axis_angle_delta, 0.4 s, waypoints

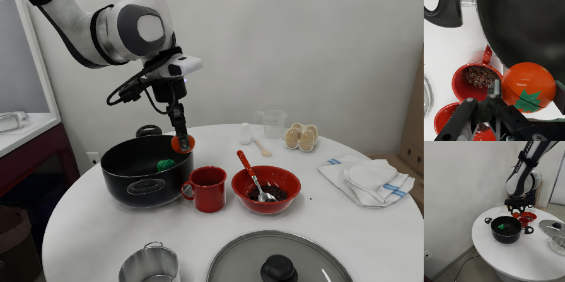R 621 23 148, 4 -13 -99, 74 67 -6, 56. Camera 133 -361 429, 77 48 -42, 50 -86 -6

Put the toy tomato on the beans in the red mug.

position: -1.7 -5.0 1.2; rotation: 0.44 0.18 0.88 11.7; gripper: 1.5
